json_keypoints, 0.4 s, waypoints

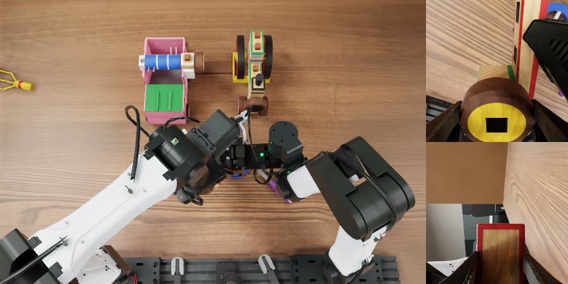R 240 43 128, -1 100 -10, 4 -10 -99, 31. L 182 48 165, 4 -12 -99, 52 -84 12, 51. Camera 20 23 905, 32 0 -95, -2 -100 -1
{"right": {"points": [241.9, -76.0, 139.5, 239.5, 45.9, 153.4, 241.4, 41.0, 102.6]}, "left": {"points": [176.6, 62.2, 284.5, 200.4, 18.4, 169.7, 163.2, 78.3, 161.1]}}

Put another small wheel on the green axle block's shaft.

{"right": {"points": [245.1, -72.5, 154.0, 240.4, 47.8, 156.2, 241.4, 46.5, 136.3]}, "left": {"points": [174.7, 61.3, 265.5, 185.9, 40.5, 146.9, 169.5, 65.8, 144.8]}}
